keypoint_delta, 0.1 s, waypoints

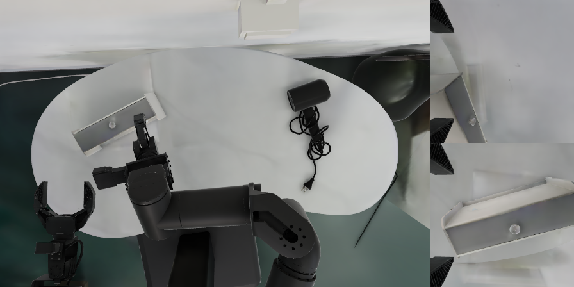R -200 986 -130, -21 93 30, -17 -33 93, 105. L -414 959 -248, 0 25 97, 100 4 -1, 108. Camera 1166, -1 99 -17, 100 1 0

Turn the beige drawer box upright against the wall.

R455503502516501500481500491
